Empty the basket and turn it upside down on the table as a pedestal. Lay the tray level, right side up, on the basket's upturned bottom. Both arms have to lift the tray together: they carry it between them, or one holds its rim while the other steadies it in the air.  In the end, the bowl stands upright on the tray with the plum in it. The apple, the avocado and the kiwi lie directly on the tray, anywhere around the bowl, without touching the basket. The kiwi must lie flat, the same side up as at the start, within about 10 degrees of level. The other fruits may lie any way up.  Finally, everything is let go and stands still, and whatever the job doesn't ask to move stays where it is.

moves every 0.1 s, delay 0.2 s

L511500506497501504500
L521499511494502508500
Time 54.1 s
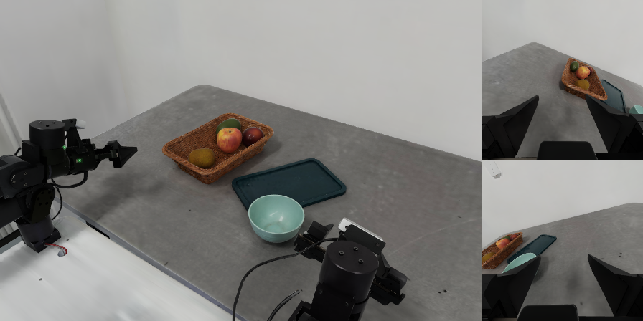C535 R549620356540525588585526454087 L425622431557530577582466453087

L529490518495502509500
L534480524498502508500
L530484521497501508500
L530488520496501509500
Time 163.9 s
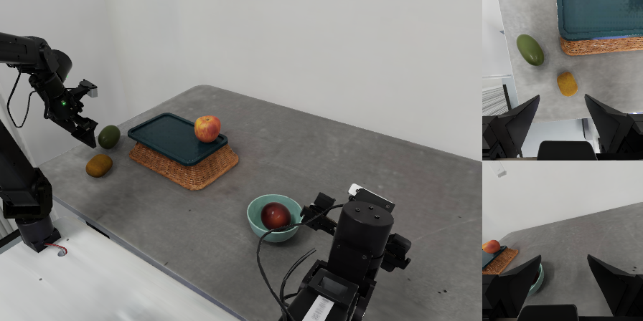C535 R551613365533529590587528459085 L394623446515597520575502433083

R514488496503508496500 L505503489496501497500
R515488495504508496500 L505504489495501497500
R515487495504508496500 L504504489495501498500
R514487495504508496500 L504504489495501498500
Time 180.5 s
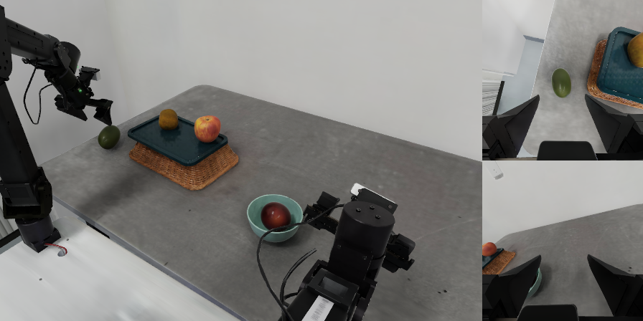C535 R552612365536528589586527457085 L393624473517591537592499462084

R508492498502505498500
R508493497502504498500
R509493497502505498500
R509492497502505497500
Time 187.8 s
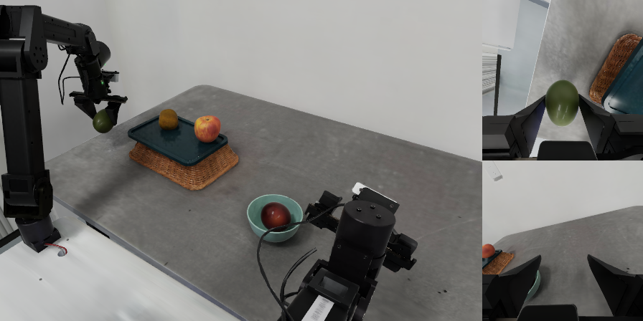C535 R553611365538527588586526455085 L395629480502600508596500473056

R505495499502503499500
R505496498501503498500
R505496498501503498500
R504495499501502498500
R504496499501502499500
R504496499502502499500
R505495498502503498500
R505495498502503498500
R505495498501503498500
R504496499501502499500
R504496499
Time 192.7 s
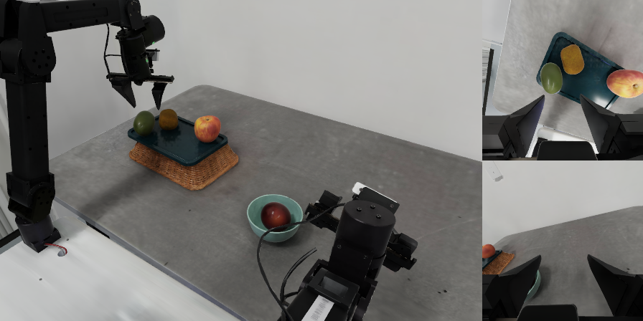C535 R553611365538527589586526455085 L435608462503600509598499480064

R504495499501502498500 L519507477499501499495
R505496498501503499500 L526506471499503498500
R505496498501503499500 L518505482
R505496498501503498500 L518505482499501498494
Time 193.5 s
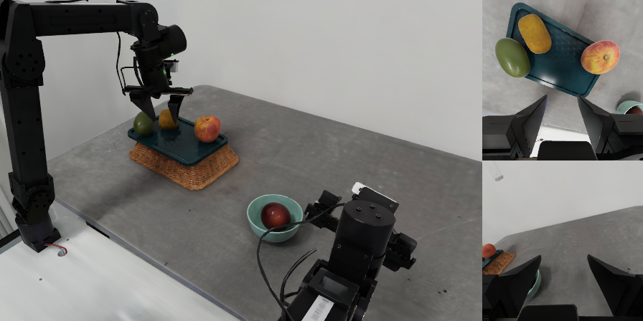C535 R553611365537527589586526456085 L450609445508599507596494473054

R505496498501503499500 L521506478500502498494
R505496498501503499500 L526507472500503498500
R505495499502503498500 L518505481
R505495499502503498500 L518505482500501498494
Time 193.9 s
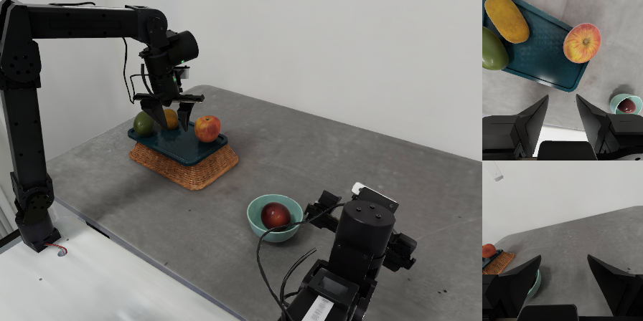C535 R553611365537527589586526456085 L457610439511599506595491471049

R505495499502503498500 L521506478500502498494
R506496498501503498500 L526507472499503498500
R506496498501503498500 L518506482
R505496498501503499500 L518507483499501499495
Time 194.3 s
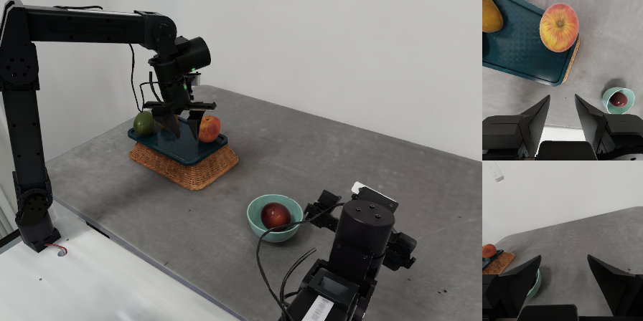C535 R553611365537527589586526456085 L467612429515599506594488467044

R505496498501503499500 L522506479500501498495
R505496498501503498500 L528506473500503497500
R505495499502503498500 L519505482
R505495499502503498500 L519505484501501498494
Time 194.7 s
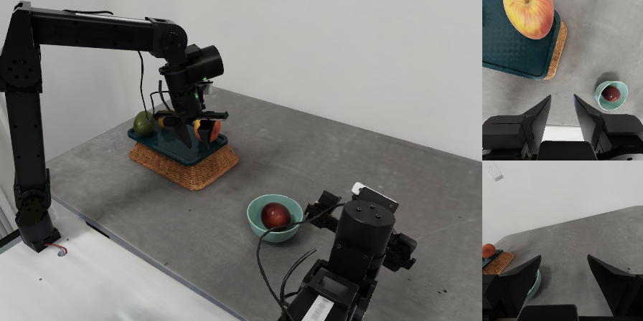C535 R553611365537527589586526456085 L474613420517599504592486464040

R505495498502503498500 L523505480501501498494
R505496498501503498500 L528506473500503497500
R505496498501503499500 L519505483
R505496498501503499500 L518505485501501499494
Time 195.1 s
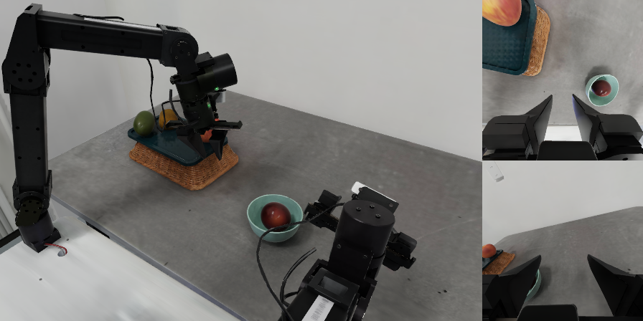C535 R553611365537527589586526456085 L483615411520598503591483462034

R505496498501503499500 L520505483501501499494
R505495498502503498500 L521506480501502498500
R505495498502503498500 L517505485
R505495498502503498500 L512504492501501499500
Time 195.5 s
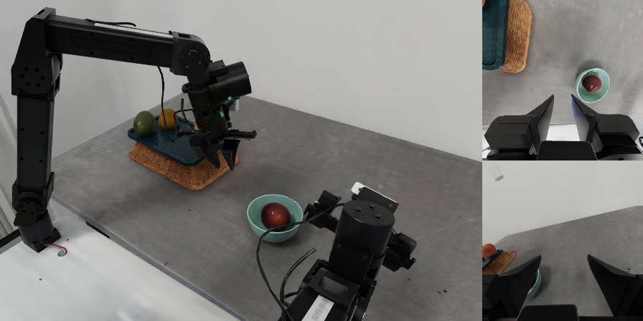C535 R553611365537527589586526456085 L490616404522597502589480459029

R506496498501503498500 L510504494
R506496498501503498500 L508504494
R505496499501503498500 L508505494501501500500
R505496499502503499500 L506505496
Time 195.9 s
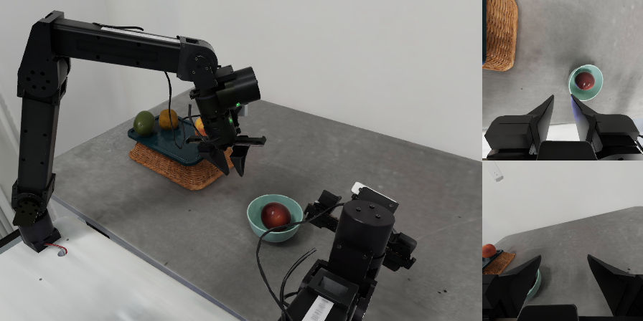C535 R553611365537527589586526456085 L495616400524597501588479458029

R505495498502503499500 L506504497
R505495498502503498500 L507504496
R505495498501502498500 L506504496501500500500
R505496498501502498500 L504504498
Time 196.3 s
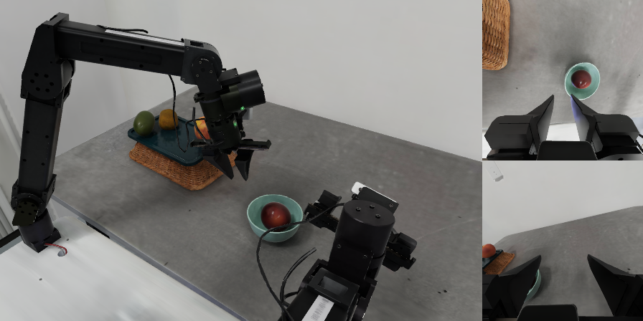C535 R553611365537527589586526456085 L497617397525597501588478457029

R505496498501503499500 L503503500
R504496499501503499500 L502504502
R504496499501503498500 L501504502
R505495499502503498500 L501504502
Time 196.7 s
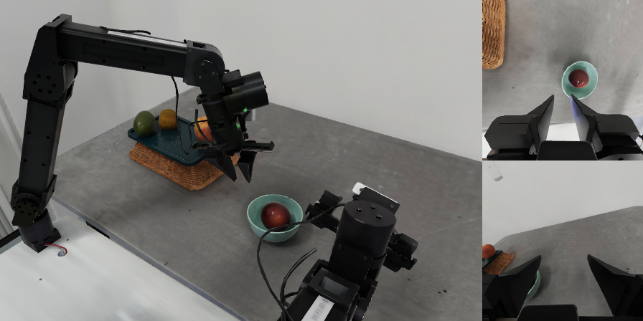C535 R553611365538527589586526456085 L498617396525597500588478457029

R506495498502503498500 L501504502
R506495498502503498500 L501504502
R505496498501503498500 L500504502
R505496498501503499500 L500504502
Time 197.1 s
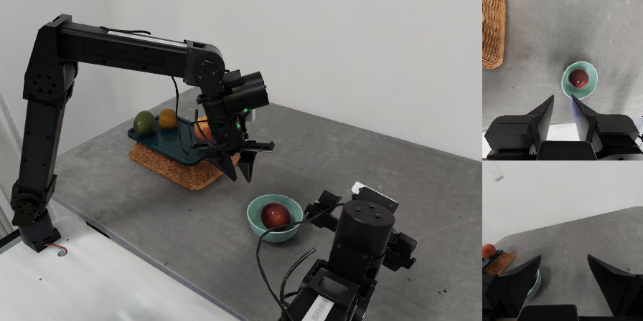C535 R553611365538527589586526456085 L498617396525597500588477458029

R504496499 L500503502
R505496499502502499500 L500503501
R505495498502502498500 L500503501
R505494498502503498500 L499503501
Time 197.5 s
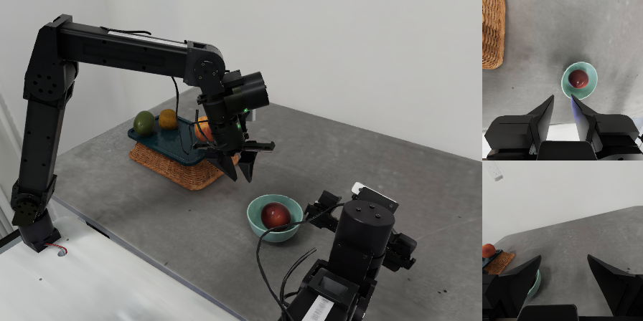C535 R553611365538528588586526455085 L498617396525597501588477458029

R504495499501502498500 L499503502
R504496499501502498500 L500503502
R504496499501502498500 L500503501
R505496498501503498500 L499502501
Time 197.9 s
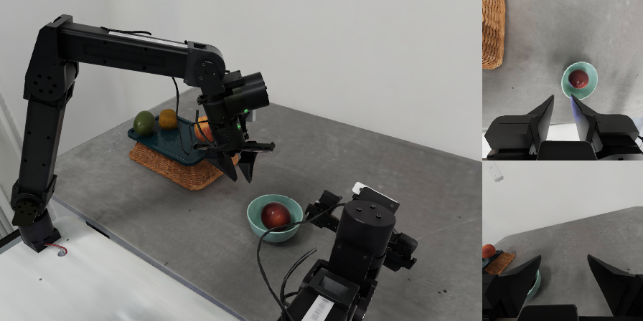C535 R553611365538527589586526456085 L498617396525597501588478458029

R505496498501503499500 L499502502
R504496499501503499500 L503512501
R504496499502502498500 L507522501
R505495498502503498500 L509532500501501501500
R505495498502503498500 L510534500
R505496498501503499500 L510534501
R505497498501503499500 L509534502
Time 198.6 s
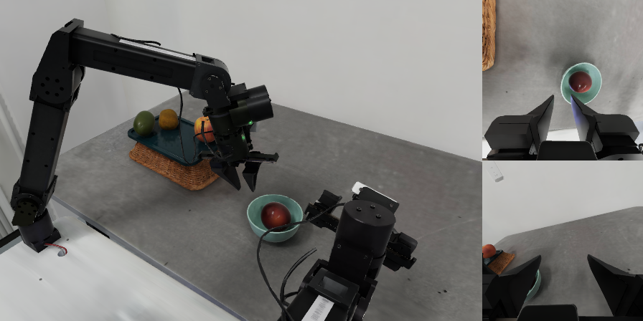C535 R553611365537527589586526456085 L501625396525597501588478458029

R504497498501503499500 L507529502
R505496499501502498500 L507525503
R505496498501503498500 L504515502
R505495498501503498500 L501508502
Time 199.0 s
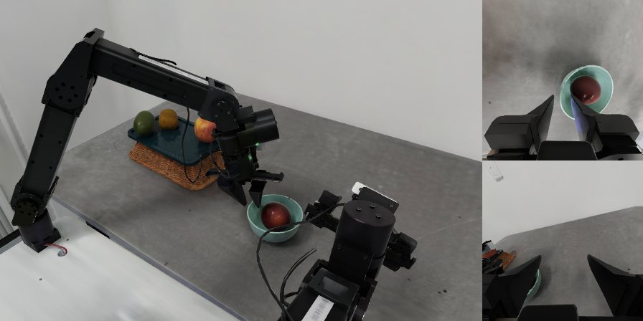C535 R553611365537527589586526456085 L504635396525597500588478457029

R505495499502503498500 L499504502502501500471
R505496499502503499500 L498504502501501500471
R505495499502503498500 L498503502501501501485
R505496498501503498500 L499502501
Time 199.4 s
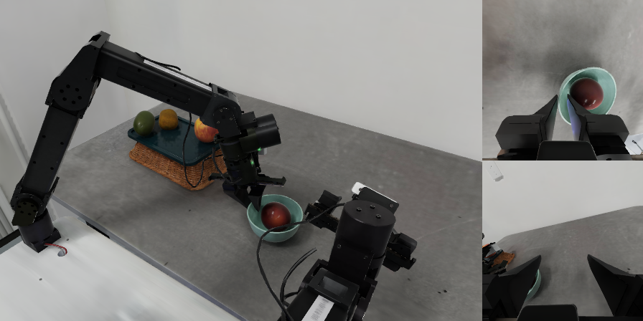C535 R553611365537527589586526456085 L505638396525597501588478457010

R505496498501503498500 L499502501
R505496498501503499500 L499502501
R505496498501503499500 L499492501
R505496498501503499500 L499482501
R505495498502503498500 L500473501
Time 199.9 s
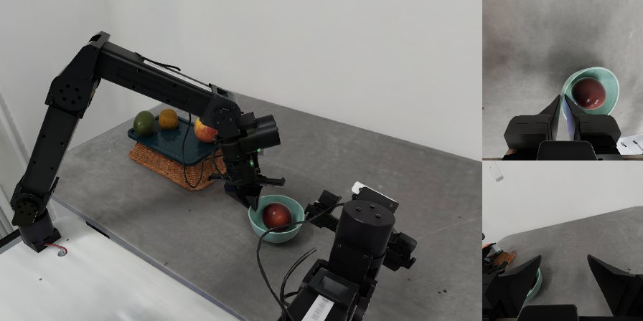C535 R553611365537527589586526456085 L504638396525597501588478457005

R505495498502503498500 L500468501
R505495498502503498500 L500470501
R505495498501503498500 L500474500
R505496498501503498500 L499486500
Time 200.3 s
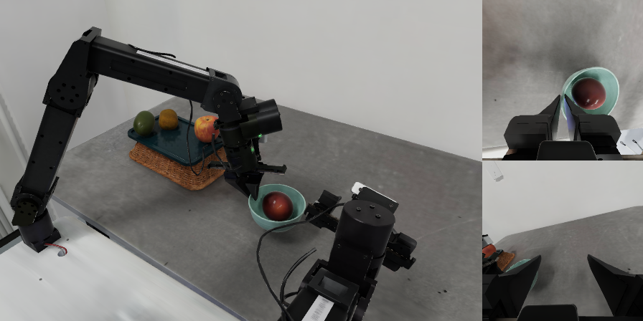C535 R553611365537527589586526456085 L505629396524597501588479457005

R505496498501503498500 L499494500
R506495498502503498500
R505495498502503499500
R505495499502503499500 L501498500
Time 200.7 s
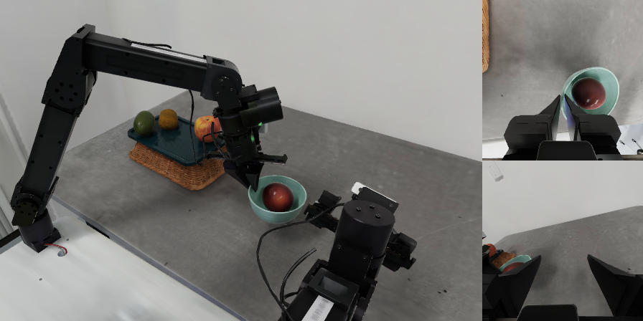C535 R553611365537527589586526456085 L504624396524597501588479457005

R505496499501503498500 L501498500
R505496499501502498500 L501498500
R505495498502503498500 L501498500
R505494498502503498500
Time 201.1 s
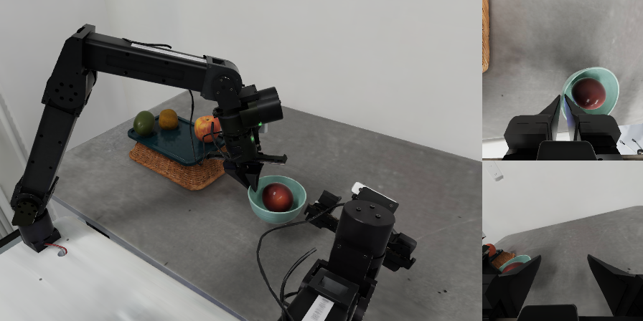C535 R553611365537528589586526456085 L504624396524597501588479457005

R505494499502503498500 L501499500
R505495499502502498500
R505495499502503498500 L501498500
R505495498501503498500 L501498500
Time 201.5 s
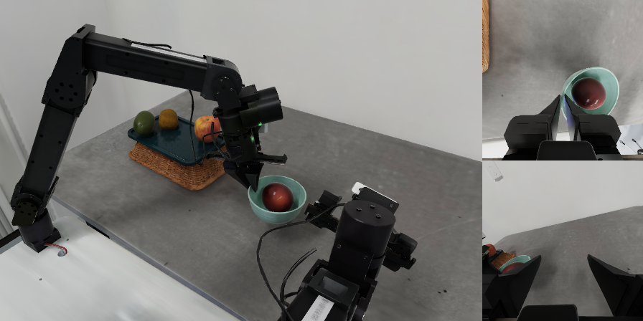C535 R553611365538527589586526456085 L504624396524597501588479457005

R504496498501503499500 L501498500
R505497498501503499500 L501498500
R505495498502503498500 L501498500
R505495498502503498500
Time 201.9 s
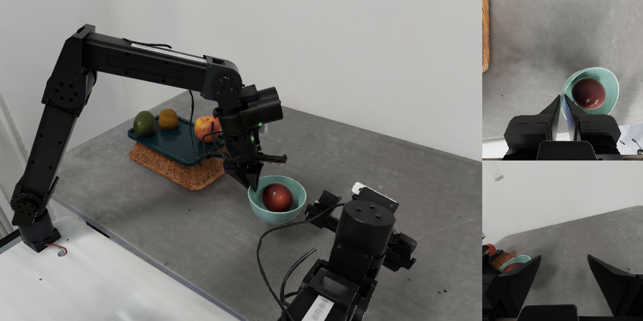C535 R553611365537527589586526456085 L504624396524597501588479457005

R505495498502503498500
R505496499501503498500
R505496499501503498500
R505495498502503498500 L493492508500498499496
R506495498502503498500 L484485515500496499496
R506495498502503499500 L474479523500493500496
R505496498501503499500 L468478526500492501496
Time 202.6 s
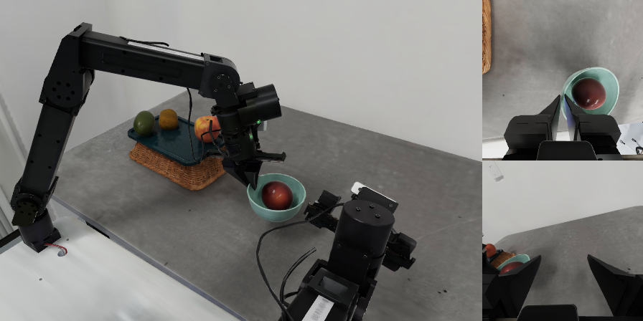C535 R553611365537527589586526456085 L503621397525597502588478457005

R505496498501502498500 L467482525500493502496
R504496499501502498500 L470485524499493502496
R504495499502502499500 L476490518499495502496
R504495499502503498500 L475492517499495502496
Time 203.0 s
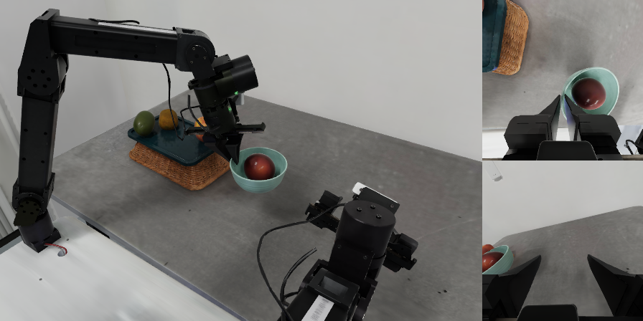C535 R553611365538527588585526455085 L493612407526596505591477466005

R505495499502503498500 L473492519499495502496
R505495499501503498500 L475493517499496501496
R505496498501503498500 L475495518499496501496
R505496498501503499500 L473496519498495501496
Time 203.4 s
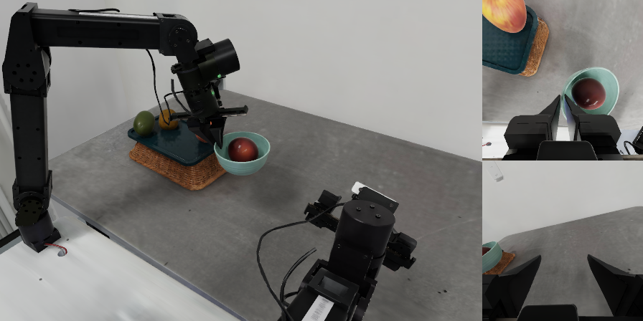C535 R553611365537527589586526456085 L484607415525596507593478472005

R505496498501503499500 L475497518498495501496
R505495498502503498500 L474499519498495501496
R505495498502503498500 L473501519498496501496
R505495498502503498500 L475501517498496501496
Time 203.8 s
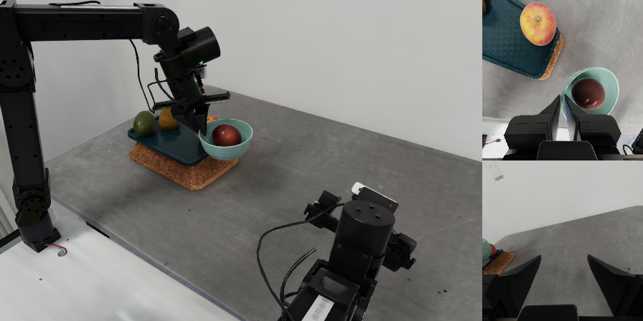C535 R553611365537528589586526456085 L476605422525596509595477479005

R505495498501503498500 L475501518499496501496
R505496498501503498500 L473502520498496501496
R505496498501503499500 L476503518498496501496
R505495498502503499500 L475503518498496500496
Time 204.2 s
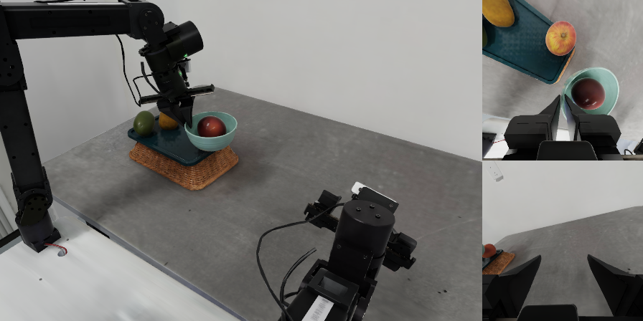C535 R553611365537527589586526456085 L465604431524597510596478485005

R505495498502503498500 L474503519498496500496
R505495499502503498500 L476502518499496500496
R506495499502503498500 L476502517499496500496
R506496498501503498500 L474503519499496500496
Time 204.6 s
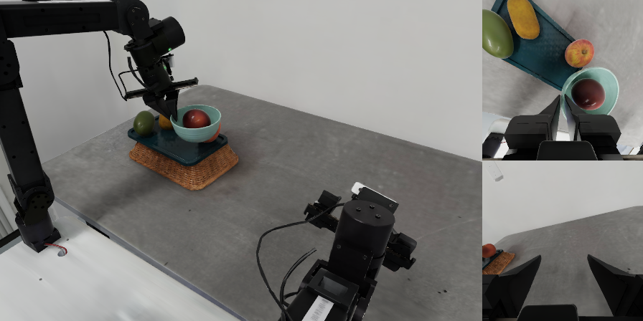C535 R553611365537527589586526456085 L455604439523597512597478492005

R505496498501503498500 L477503518499496500496
R505496498501503499500 L477504518498496500496
R505496498501503499500 L475505520498496499496
R505496498501503499500 L477505518498496499496
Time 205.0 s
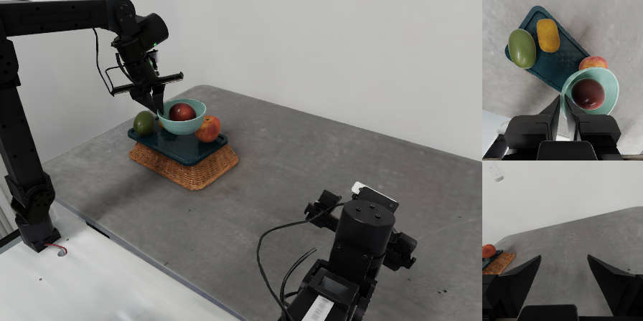C535 R553611365537527589586526456085 L446604447522597514598478498005

R505495498502503498500 L481515515498497499496
R505495498502503498500 L484524513498497499496
R505495498502503498500 L489521510498498499496
R505495498501503498500 L497521505
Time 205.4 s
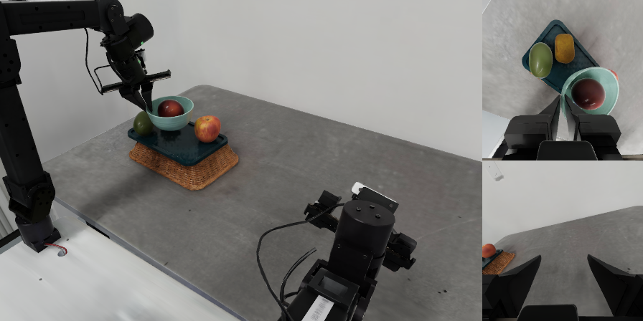C535 R553611365537527589586526456085 L437607454521597515598479504005

R505496499501503498500 L501526501
R505496499501503498500 L502526499
R506495498502503498500 L502519499
R506495498502503498500 L503510500
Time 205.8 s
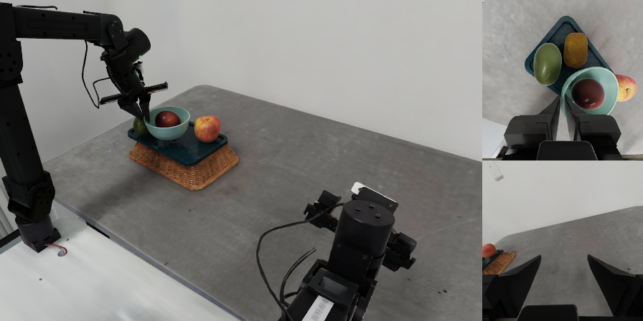C535 R553611365537527589586526456085 L434616456520597514598479506005

R505495498502503498500 L502505499
R505495498502503499500 L502503499499500499522
R505496499502502499500 L502503498498500499522
R504496499 L501503497498500499515
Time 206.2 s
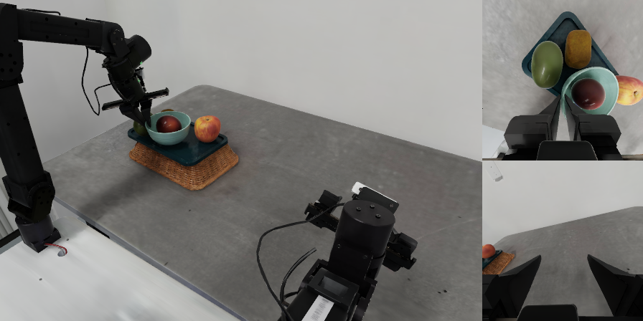C535 R553611365538527589586526455085 L434619457520597515598479505007

R504496499501502498500 L500503497
R504496498501503498500 L500504497
R504496498501503498500 L500504497
R504496498501503499500 L500503497
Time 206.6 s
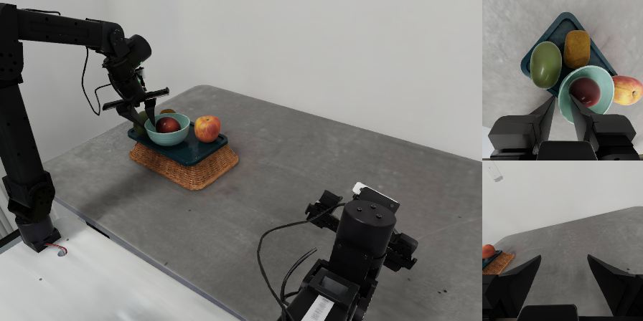C535 R553611365538527589586526456085 L435618457521597515597478505025

R505496498501503499500 L497489494
R505496498501503498500 L493475492
R505495499502503498500 L487462485498499500513
R505495499502503498500 L483458477497500500513
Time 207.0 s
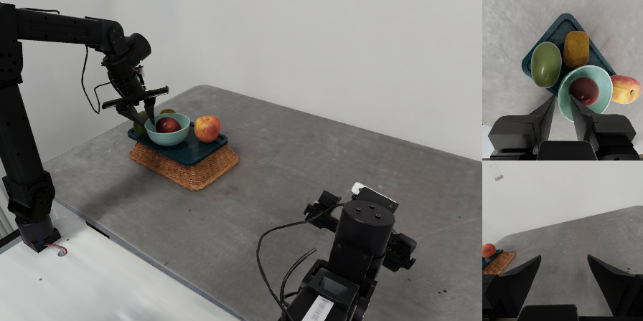C535 R553611365537528589586526456085 L434616456521596516597478505025

R506495498502503498500 L477462465496500501538
R506496498501503498500 L474467457496500501532
R505496498501503499500 L476475460496500501536
R505496498502503499500 L481481467497500500521
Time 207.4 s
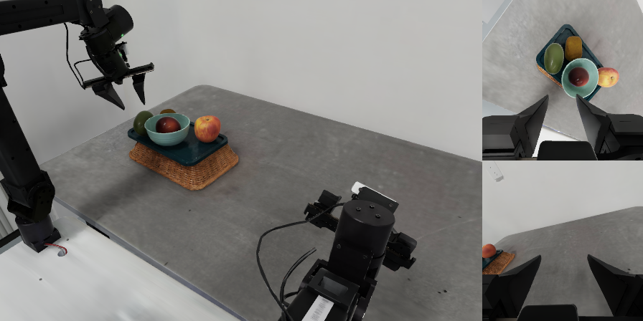C535 R553611365537527589586526456085 L428599449522596517597477506058

R504496499502502499500 L490492481497501500510
R505495499501502498500 L496499490497501500500
R505495498501503498500 L500503496497500500500
R505495498501503498500 L500503497
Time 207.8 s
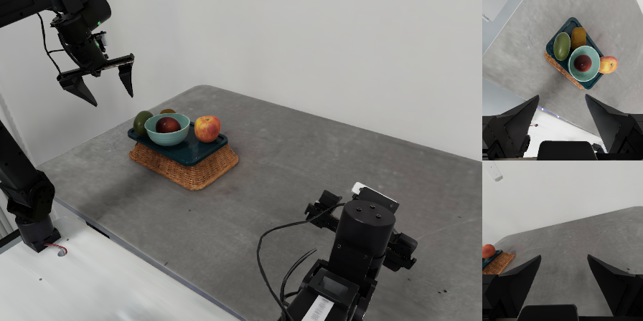C535 R553611365538527589586526455085 L422591439522596516597477505085

R504495499502503498500 L500503497
R504495499502502498500 L500503497
R505495498502503498500 L500502497
R505495498502503499500 L500502497
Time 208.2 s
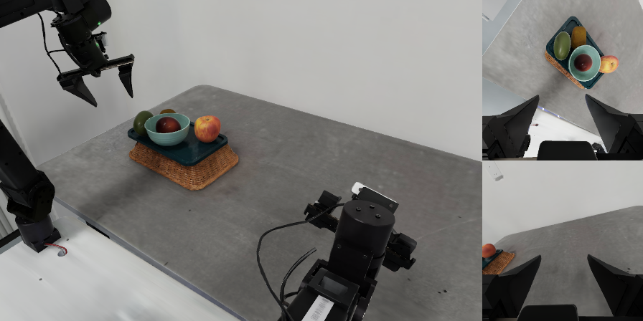C535 R553611365537528589586526456085 L422592439521596516597478505085

R505496498502503499500 L500502497
R505496499501502498500 L500503497
R505496498501503498500 L500503497
R505496498501503498500 L500502498
R504495499502503499500 L500502498
R504496499502502499500 L500502498
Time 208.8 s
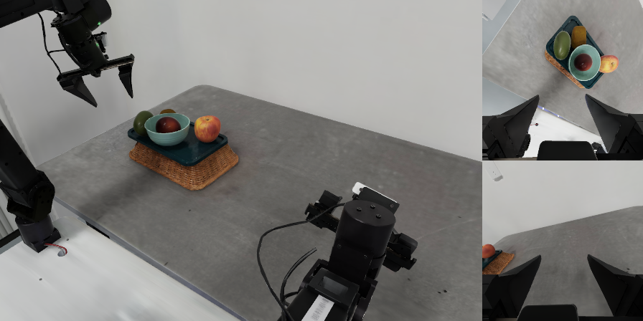C535 R553611365538527589586526455085 L422592439521596516597477505085

R505496498501503498500 L500502498
R505496498501503498500 L500502498
R505496498501503498500 L500502498
R505496498501503499500 L500501498
R505496498501503499500 L500501498
R505495498502503499500 L500502498
R505495499502503498500 L500502499
R505495499502502498500
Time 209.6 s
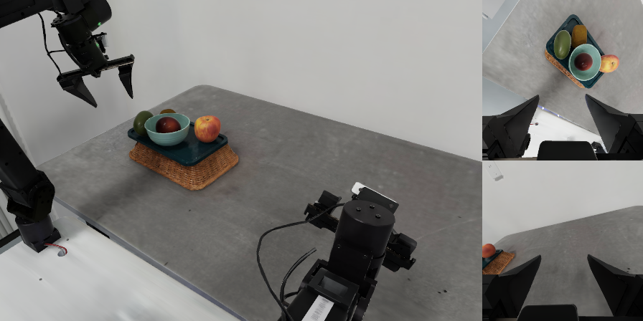C535 R553611365537528589586526456085 L422592439521597515597478506085

R505495498502503498500
R505495498501503498500
R505496498501502498500
R504497498
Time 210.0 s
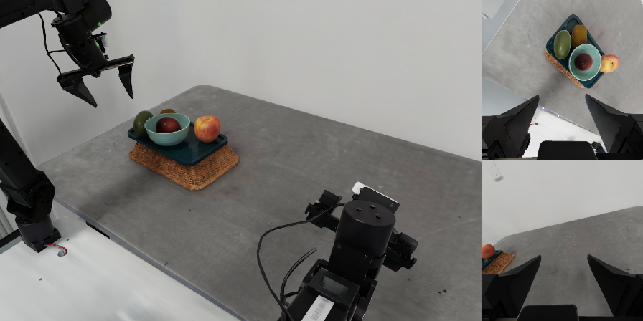C535 R553611365538527589586526456085 L422592439521597515597477506085

R504496499501502499500
R504496499501503499500
R504496499501502499500
R504495499502503498500
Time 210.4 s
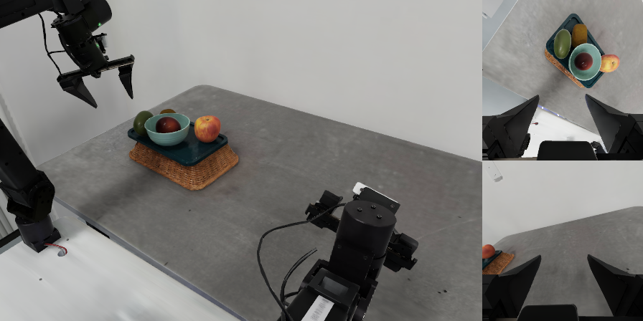C535 R553611365538527589586526455085 L422592439522597514597477506085

R505495499502503498500
R505495499502503498500
R506495498501503498500
R506496498501503498500
